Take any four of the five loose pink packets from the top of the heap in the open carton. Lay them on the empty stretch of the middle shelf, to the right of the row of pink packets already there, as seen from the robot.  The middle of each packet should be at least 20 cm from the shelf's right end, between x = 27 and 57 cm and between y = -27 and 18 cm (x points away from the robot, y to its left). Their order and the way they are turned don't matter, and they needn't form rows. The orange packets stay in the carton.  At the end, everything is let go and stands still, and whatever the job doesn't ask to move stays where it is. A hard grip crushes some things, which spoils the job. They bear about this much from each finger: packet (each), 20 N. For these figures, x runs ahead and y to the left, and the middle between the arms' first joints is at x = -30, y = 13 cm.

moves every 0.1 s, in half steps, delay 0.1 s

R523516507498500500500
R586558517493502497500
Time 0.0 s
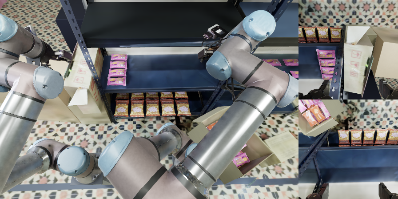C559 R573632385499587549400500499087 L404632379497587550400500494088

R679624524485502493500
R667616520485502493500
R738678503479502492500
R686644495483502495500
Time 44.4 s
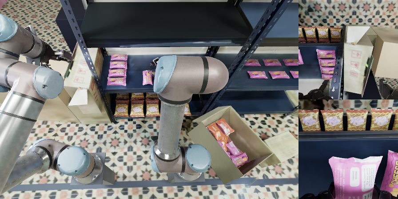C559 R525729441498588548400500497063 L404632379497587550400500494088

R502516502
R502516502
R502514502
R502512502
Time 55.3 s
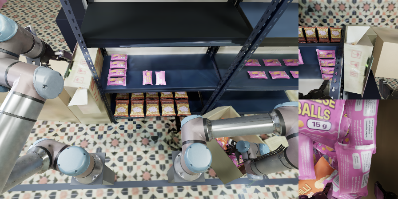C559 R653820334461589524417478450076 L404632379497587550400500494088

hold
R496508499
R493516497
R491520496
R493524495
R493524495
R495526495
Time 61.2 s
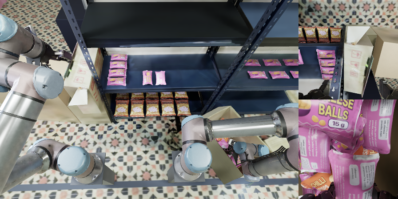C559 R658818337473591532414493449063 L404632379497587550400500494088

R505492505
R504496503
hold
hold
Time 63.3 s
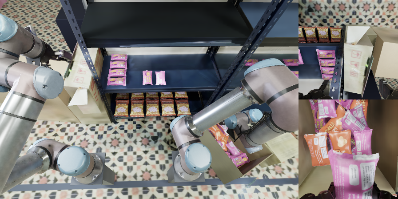C559 R641773374486594530407498464063 L404632379497587550400500494088

R363378587507516495500
R335368586509516498500
R314366576511518498500
R289360569514518501500
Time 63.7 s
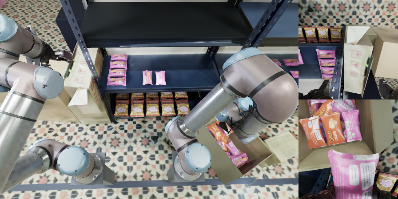C559 R623757387490594533404501471063 L404632379497587550400500494088

R330392548512514500500
R324398535512514502500
R327408521513514505500
R324412513513514505500
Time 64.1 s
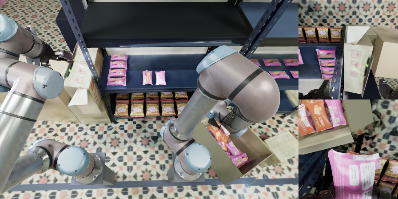C559 R603743393493592538403502477063 L404632379497587550400500494088

R334422504513512507500
R358436497511510506500
R393454494509508506500
R430472495506504503500
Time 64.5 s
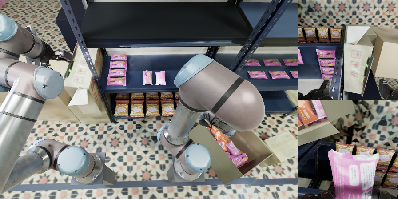C559 R581732395493590544402501482063 L404632379497587550400500494088

R458486494
R478494496
R488498498
R494500497
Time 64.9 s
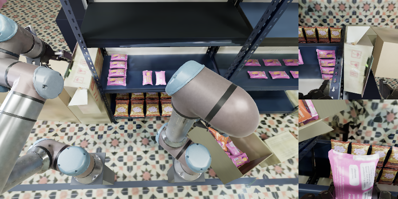C559 R575729395493589546401500484063 L404632379497587550400500494088

hold
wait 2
R500500508
R499496536498504500500
R491492578498506500500
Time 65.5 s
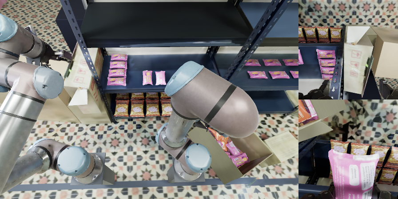C559 R574729395493589546401500484063 L404632379497587550400500494088

R478488626498510500500
R455488670498514500500
R424490703500516500500
R394494720504518501500
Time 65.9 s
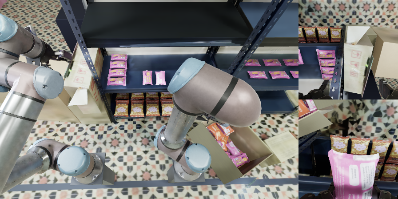C559 R572728407495589545401500488063 L404632379497587550400500494088

R370498717506516501500
R365500692508516502500
R384502649506512501500
R416502598506508501500
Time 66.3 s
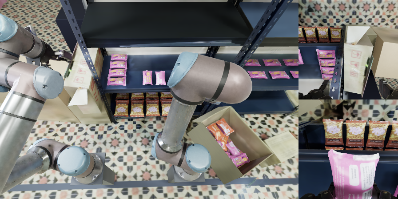C559 R559727432498588547400500494063 L404632379497587550400500494088

R448502557
R474502532
R487502516
R494502509
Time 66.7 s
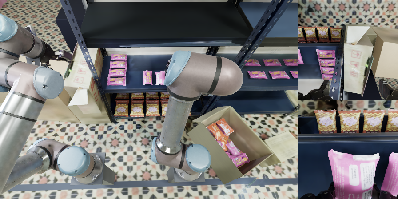C559 R551728441499587548400500497063 L404632379497587550400500494088

R499502504
R502500502
hold
hold
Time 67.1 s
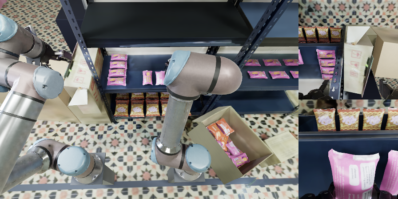C559 R550728442499587549400500497063 L404632379497587550400500494088

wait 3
R500506498
R500510500
R498514500
R498518500
R498520500
